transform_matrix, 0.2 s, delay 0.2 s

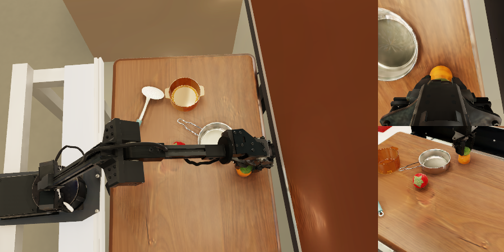R 428 19 46, 0 1 -100, 95 -30 0, 31. Camera 277 -122 829, 3 30 -95, 100 -10 0
matrix: 0.300 0.954 0.002 0.428 0.954 -0.300 0.012 0.019 0.012 -0.002 -1.000 0.046; gripper: 0.031

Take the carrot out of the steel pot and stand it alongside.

matrix: 0.292 0.956 0.008 0.428 0.956 -0.292 0.004 0.020 0.006 0.006 -1.000 0.045; gripper: 0.056
